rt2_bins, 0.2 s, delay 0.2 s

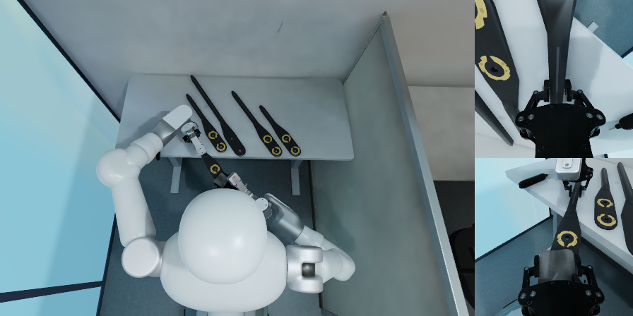R 356 47 30, 57 71 -41, 78 -62 0, 58. L 568 204 17, 13 -4 -99, -58 81 -11, 24. Camera -4 -19 1202, 38 0 -93, 5 -100 2

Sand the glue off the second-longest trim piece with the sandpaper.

0 129 128 127 128 128 128 109 128 128 128 128 128 128 215
